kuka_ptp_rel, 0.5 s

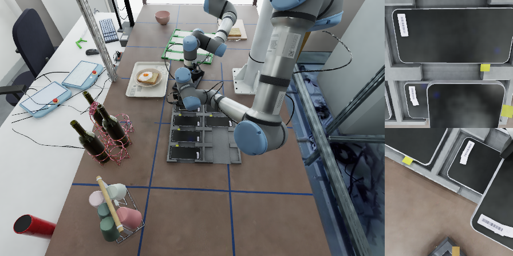R joints 24 -22 61 -88 106 -45, 421 138 82, 0 -1 -100, 88 47 -1, 12. L joints -43 -105 -95 -131 -127 -159, 443 281 87, 0 -35 -94, 100 -1 1, 76. Camera 369 1127 995, 3 -58 -82, -100 -4 -1

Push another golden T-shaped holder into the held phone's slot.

R: PTP_REL {A1 -0.08, A2 0.95, A3 -0.66, A4 0.01, A5 -0.17, A6 11.47}
R: GRIP(11.1)
L: PTP_REL {A1 0.07, A2 -0.09, A3 0.05, A4 0.00, A5 0.06, A6 -0.05}
L: GRIP(35.7)
